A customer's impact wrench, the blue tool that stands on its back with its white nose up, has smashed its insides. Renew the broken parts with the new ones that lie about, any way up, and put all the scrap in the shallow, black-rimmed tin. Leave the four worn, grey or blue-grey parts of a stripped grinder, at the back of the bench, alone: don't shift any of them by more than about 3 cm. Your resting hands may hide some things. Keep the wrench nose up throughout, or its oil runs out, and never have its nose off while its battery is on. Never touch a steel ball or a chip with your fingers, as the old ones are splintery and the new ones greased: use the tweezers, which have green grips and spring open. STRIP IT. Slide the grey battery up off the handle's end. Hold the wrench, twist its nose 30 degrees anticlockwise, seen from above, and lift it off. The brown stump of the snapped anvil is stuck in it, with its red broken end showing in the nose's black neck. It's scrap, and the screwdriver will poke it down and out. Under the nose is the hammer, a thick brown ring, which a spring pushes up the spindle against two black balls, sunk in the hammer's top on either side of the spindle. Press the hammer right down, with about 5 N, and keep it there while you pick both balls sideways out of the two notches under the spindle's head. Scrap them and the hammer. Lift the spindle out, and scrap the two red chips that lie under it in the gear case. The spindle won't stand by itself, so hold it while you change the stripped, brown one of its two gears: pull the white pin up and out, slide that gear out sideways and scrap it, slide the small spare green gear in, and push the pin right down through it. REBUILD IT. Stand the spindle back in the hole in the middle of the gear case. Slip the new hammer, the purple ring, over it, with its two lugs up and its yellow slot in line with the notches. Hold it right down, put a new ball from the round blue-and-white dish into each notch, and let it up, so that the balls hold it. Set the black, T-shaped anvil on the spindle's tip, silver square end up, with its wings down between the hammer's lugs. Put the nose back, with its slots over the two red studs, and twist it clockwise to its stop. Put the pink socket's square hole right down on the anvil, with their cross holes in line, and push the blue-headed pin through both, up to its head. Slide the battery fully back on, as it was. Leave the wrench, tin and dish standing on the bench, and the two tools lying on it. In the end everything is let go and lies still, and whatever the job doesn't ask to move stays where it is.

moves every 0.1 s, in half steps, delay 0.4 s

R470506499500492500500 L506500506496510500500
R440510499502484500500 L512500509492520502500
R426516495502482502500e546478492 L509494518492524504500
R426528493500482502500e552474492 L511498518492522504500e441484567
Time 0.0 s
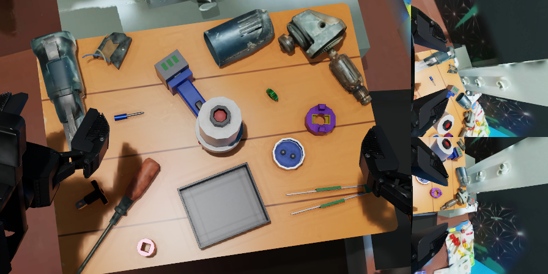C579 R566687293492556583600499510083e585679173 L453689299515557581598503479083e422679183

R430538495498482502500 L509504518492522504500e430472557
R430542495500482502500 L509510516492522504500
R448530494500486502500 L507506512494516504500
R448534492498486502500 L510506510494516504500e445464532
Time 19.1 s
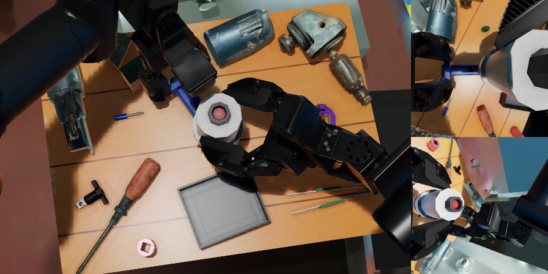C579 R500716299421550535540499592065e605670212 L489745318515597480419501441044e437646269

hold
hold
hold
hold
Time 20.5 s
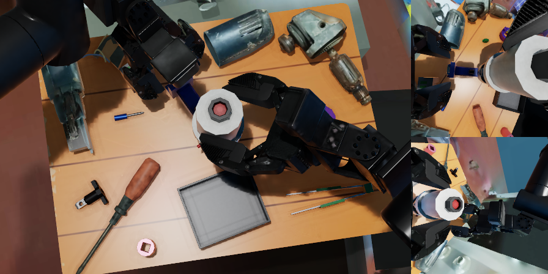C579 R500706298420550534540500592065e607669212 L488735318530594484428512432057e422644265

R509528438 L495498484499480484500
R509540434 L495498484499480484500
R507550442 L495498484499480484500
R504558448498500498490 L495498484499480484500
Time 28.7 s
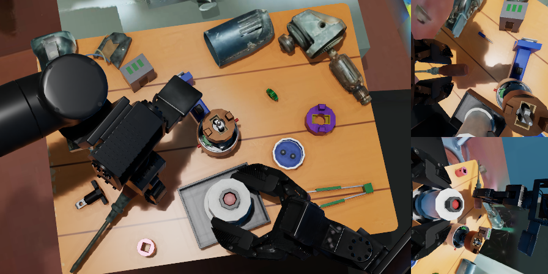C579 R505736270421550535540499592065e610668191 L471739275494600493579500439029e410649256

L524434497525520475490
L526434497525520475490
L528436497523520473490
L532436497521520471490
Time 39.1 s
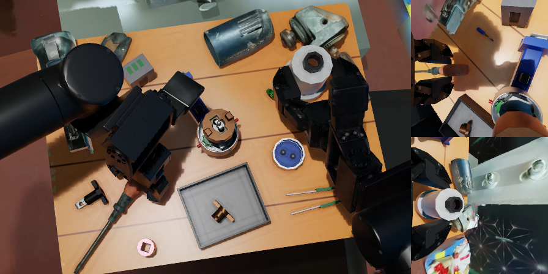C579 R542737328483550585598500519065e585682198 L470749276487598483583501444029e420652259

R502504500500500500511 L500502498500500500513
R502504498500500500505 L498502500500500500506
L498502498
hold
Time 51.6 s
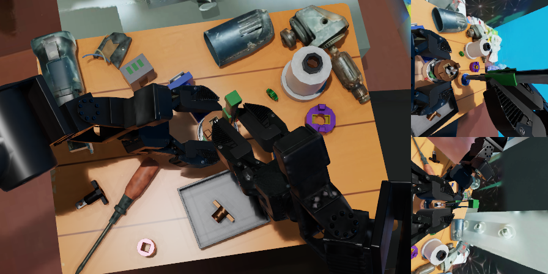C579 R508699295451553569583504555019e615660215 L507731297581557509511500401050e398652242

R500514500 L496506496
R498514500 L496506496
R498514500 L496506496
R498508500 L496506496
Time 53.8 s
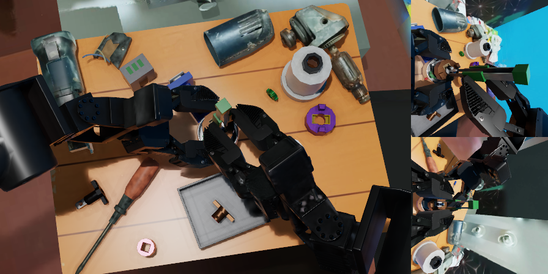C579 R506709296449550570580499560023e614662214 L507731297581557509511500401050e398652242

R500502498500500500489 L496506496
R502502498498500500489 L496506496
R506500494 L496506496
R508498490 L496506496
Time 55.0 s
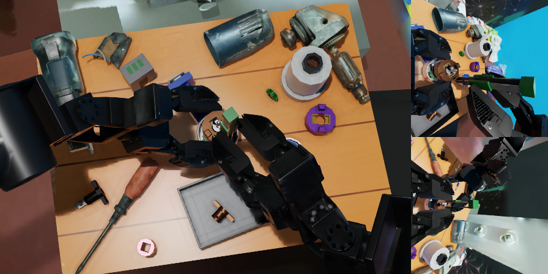C579 R508706292449551569580500560020e617659212 L507731297581557509511500401050e398652242

L496506496
L496506496
L496506496
L496506496
L496506496
L496506496
L496506496
R513508473 L496506496
R524518447 L496506496
R527530431 L496506496
R521540433 L496506496
R521550439 L496506496
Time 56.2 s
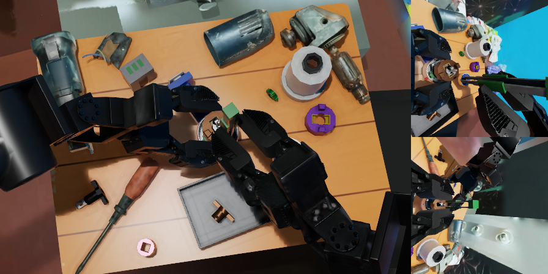C579 R508702292448550570580499560020e618658212 L507731297581557509511500401050e398652242

R521556439 L496506496
R518544455 L496506496
R516548459 L496506496
R518554459 L496506496
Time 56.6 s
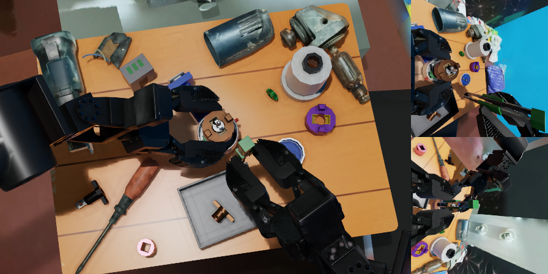C579 R513707282448549570580499560020e623653204 L507731297581557509511500401050e398652242

R522564451 L496506496
R514544463 L496506496
R509538476e495508478 L496506496
R507536484e491512480 L496506496
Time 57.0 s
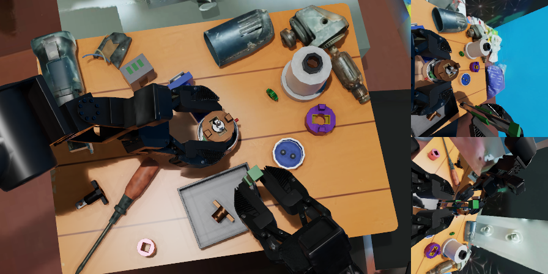C579 R517715274448549570580499560020e624652199 L507731297581557509511500401050e398652242

R509538486 L496506496
R506524492 L496506496
R502522494 L496506496
R500520494 L496506496
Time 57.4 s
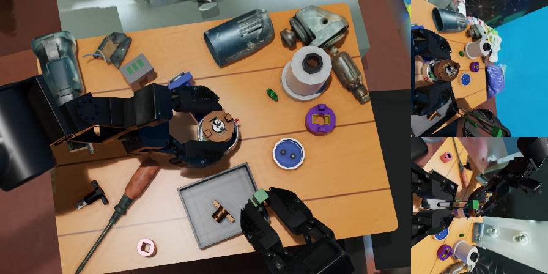C579 R519723268448550570580499560020e624652195 L507731297581557509511500401050e398652242

R500522494 L496506496
R500518496 L496506496
R500518496 L496506496
R500518496 L496506496
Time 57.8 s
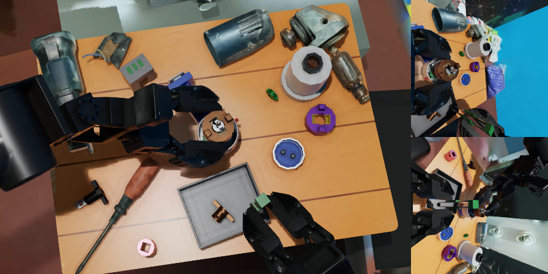C579 R520728267448550570580499560020e623654193 L507731297581557509511500401050e398652242

R500518494 L496506496
R500512496 L496506496
R500508496500500500514 L496506496
R500504496502500500507 L496506496
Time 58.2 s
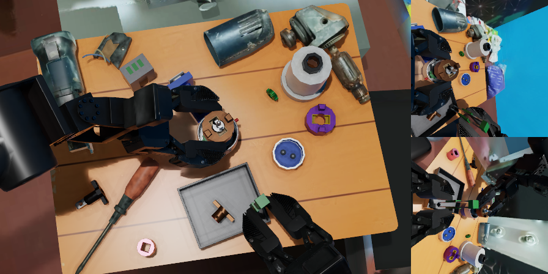C579 R520731267449550570580499560020e622655193 L507731297581557509511500401050e398652242

R500504494500500500505 L496506496
R500504494 L496506496
R500504496 L496506496
L496506496
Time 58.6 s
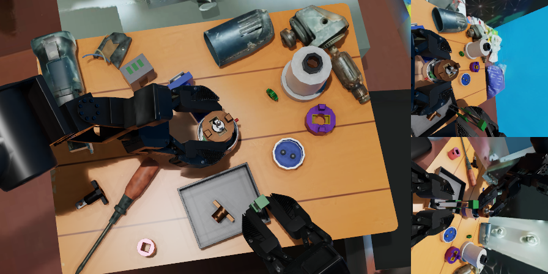C579 R520732267449550570580499560024e621656193 L507731297581557509511500401050e398652242

L496506496
L496506496
L496506496
L496506496
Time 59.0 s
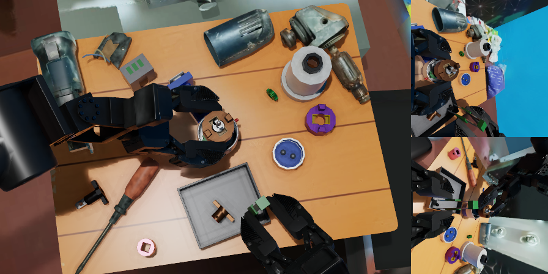C579 R520732266449550570580499560027e621656192 L507731297581557509511500401050e398652242

L496506496
L496506496
L496506496
L496506496
R500476500 L496506496
R500454500 L496506496
R491418516 L496506496
R482396535 L496506496
R469390561 L496506496
R461400576 L496506496
R456408588 L496506496
R454414594 L496506496
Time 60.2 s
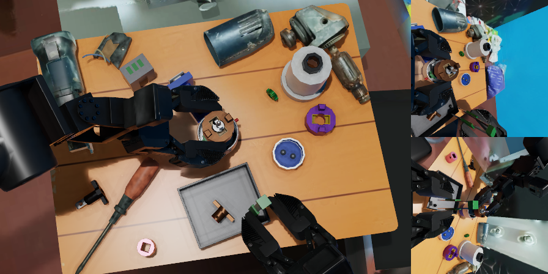C579 R520723267449551569580500559027e624653194 L507731297581557509511500401050e398652242

R462434588e456544554 L496506496
R471454573e460538542 L496506496
R480474555 L496506496
R486480543 L496506496
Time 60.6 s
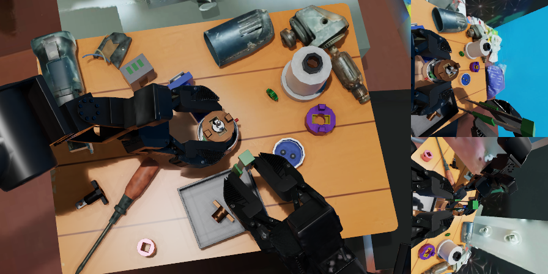C579 R512706280449552569580501560027e621655203 L507731297581557509511500401050e398652242

R490492534502500498493 L496506496
R491502528502500498493 L496506496
R493506524500500500494 L496506496
R495506518 L496506496
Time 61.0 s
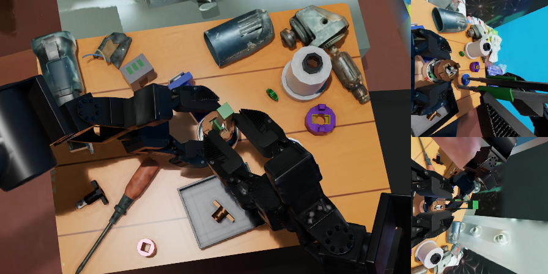C579 R505698293448550569580500560027e614662212 L507731297581557509511500401050e398652242

R498508510 L496506496
R500510504 L496506496
R500514500 L496506496
R500514500 L496506496
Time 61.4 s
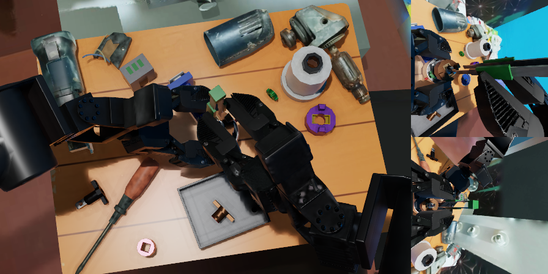C579 R503698298448550570580499560023e611664215 L507731297581557509511500401050e398652242

R500514498 L496506496
R500508500 L496506496
R500504500 L496506496
L496506496
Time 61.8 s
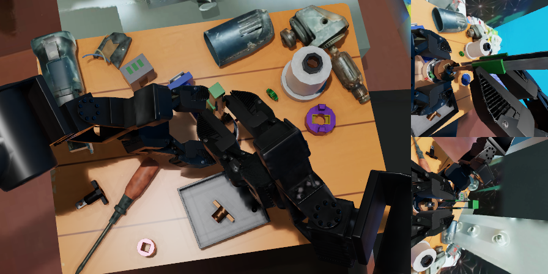C579 R503701299448550570580499560022e610665215 L507731297581557509511500401050e398652242

L496506496
L496506496
L496506496
L496506496
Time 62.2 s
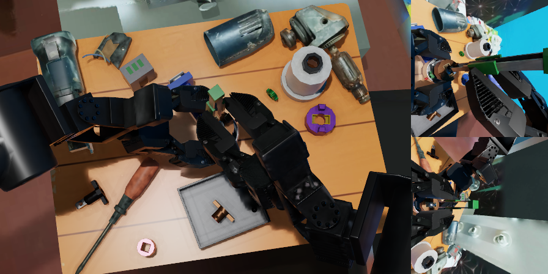C579 R503702299448550569580499560022e610665215 L507731297581557509511500401050e398652242

L496506496
R502512500 L496506496
R502522500 L496506496
R504534498 L496506496
R502536498 L496506496
R502530498 L496506496
R500522496 L496506496
R500510498500500500485 L496506496
R500506498500500500485 L496506496
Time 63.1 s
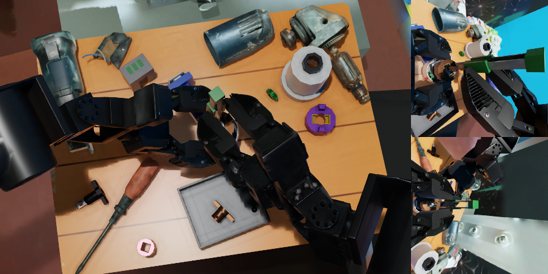C579 R503706299448549570580499560022e610665214 L507731297581557509511500401050e398652242

R500502498500500500489 L496506496
R500502498500500500489 L496506496
R500502498500500500489 L496506496
R496500504 L496506496
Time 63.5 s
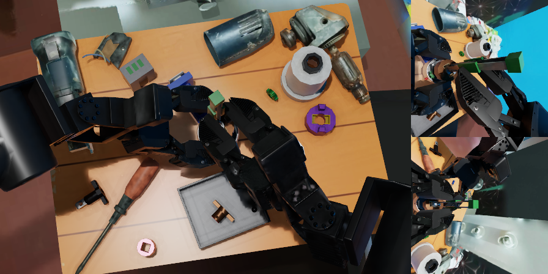C579 R504709299448550570580499560020e610666213 L507731297581557509511500401050e398652242

R492498508 L496506496
R491490514 L496506496
R491484516 L496506496
R495464516 L496506496
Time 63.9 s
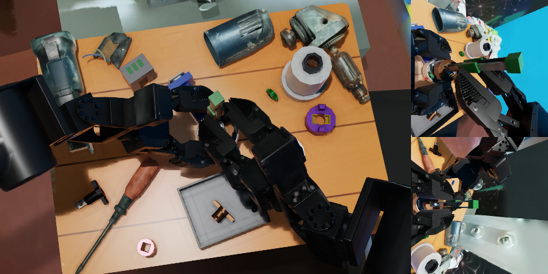C579 R503709299448549570580499560020e610666213 L507731297581557509511500401050e398652242

R496448510 L496506496
R496456508 L496506496
R498478506 L496506496
L496506496
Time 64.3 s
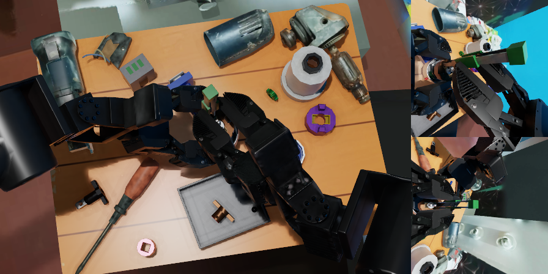C579 R501708301448550569580499560020e608667215 L507731297581557509511500401050e398652242

L496506496
L496506496
L496506496
L496506496
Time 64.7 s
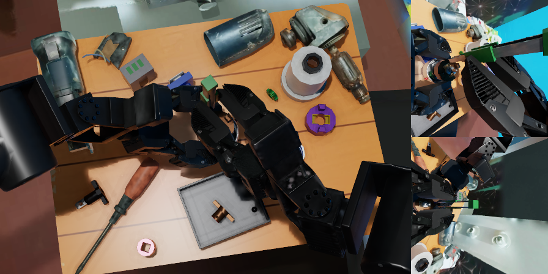C579 R501702302448550570580499560020e608666217 L507731297581557509511500401050e398652242

L496506496
R513488475 L496506496
R526478449 L496506496
R520482453 L496506496
R518504453 L496506496
R524522447 L496506496
R525536435 L496506496
R523538435 L496498496
R525544437 L498490498
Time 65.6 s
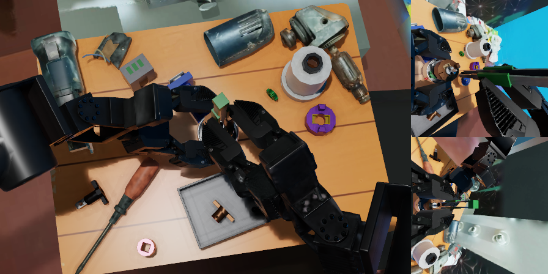C579 R505699295449549570580498560020e613662212 L507731297581557509511500401050e398652242

R523546437 L500484500
R523550439e516482451 L500478502
R525554441e512484453 L500476502502500498490
R528556445 L500476504
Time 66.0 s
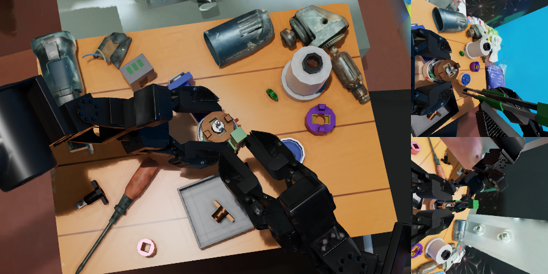C579 R511704286449549571580498560020e619658204 L507731297581558509511500401050e398651242

R526558447 L502468504
R524558449 L502460504
R520552457 L502458506
R513544469 L504452508
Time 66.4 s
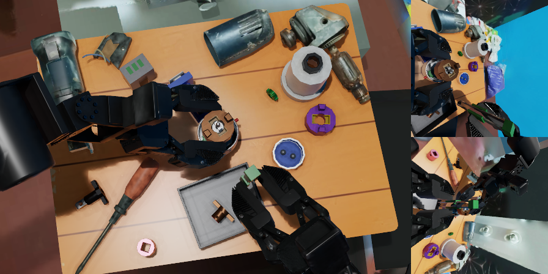C579 R516713274448548570580498560020e623654195 L507727296581558509511500401050e396649242

R507538482 L504450508
R503532486 L506452508
R504522490 L504464508
R502520492 L504478508
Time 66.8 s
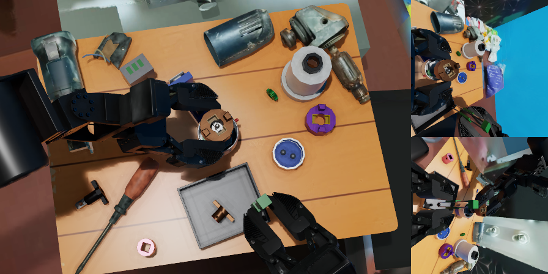C579 R520722266448549570580499560020e624652190 L507722296581558509511499401050e394647242

R500518496 L504486506
R498518496 L504488506
R498516496 L504488506
R498516496 L504488506
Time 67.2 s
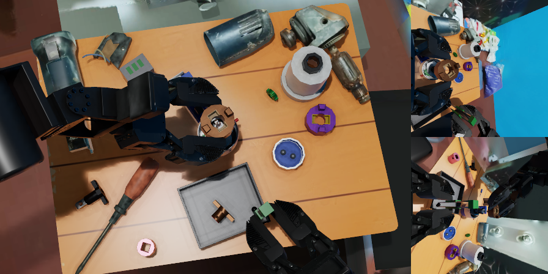C579 R521727264448549570580499560020e623653189 L507716296581558509511500401050e393644242

R500516496 L504488506
R500516496 L504490504
R500510496498500500514 L502494502
R498506496498500500507
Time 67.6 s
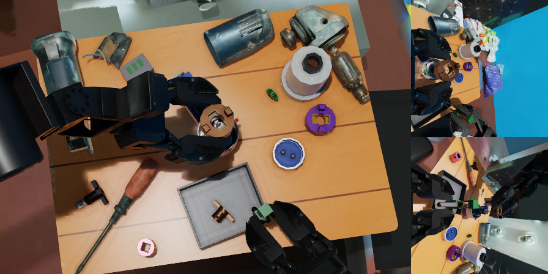C579 R521730264448549570580499560020e622654188 L507716296581558509511500401050e393644242

R498504496498500500505
hold
hold
hold
